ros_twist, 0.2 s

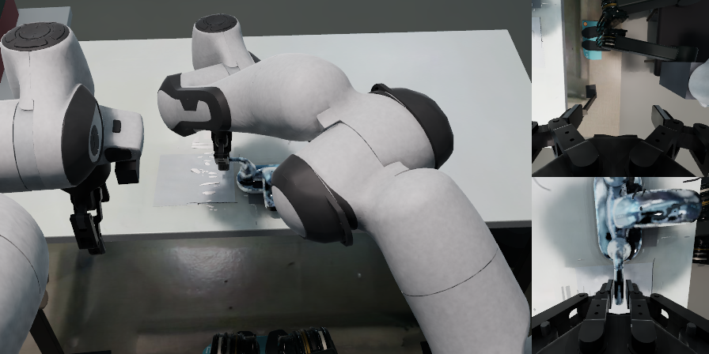R 650 74 68, 0 1 -100, -100 8 0, 17. L 327 248 301, 0 -2 -100, -100 -2 0, 85. Camera -266 55 1066, 65 -5 -76, -7 -100 0

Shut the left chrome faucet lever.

right_twist: {linear: {x: 0.000, y: 0.001, z: 0.003}, angular: {x: 0.00, y: 0.00, z: 0.00}}
right_gripper: {position: 0.017}
left_twist: {linear: {x: 0.000, y: 0.000, z: 0.000}, angular: {x: 0.00, y: 0.00, z: 0.00}}
left_gripper: {position: 0.085}
